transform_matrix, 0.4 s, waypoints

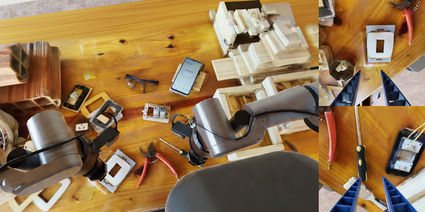R 232 -121 63, -1 -4 -100, 70 -71 2, 42. L 251 220 115, 0 0 -100, -76 -65 0, 39. Camera 139 44 783, 37 -8 -92, -22 -98 0
right matrix: 0.715 0.699 -0.010 0.232 0.698 -0.715 -0.038 -0.121 -0.034 0.020 -0.999 0.063; gripper: 0.042
left matrix: 0.650 -0.760 -0.001 0.251 -0.760 -0.650 0.000 0.220 0.000 0.001 -1.000 0.115; gripper: 0.039

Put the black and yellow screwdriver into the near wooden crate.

right matrix: 0.682 0.724 -0.103 0.210 0.716 -0.690 -0.103 -0.114 -0.145 -0.003 -0.989 0.054; gripper: 0.041
left matrix: 0.649 -0.760 -0.001 0.251 -0.760 -0.649 -0.001 0.220 0.000 0.001 -1.000 0.115; gripper: 0.040
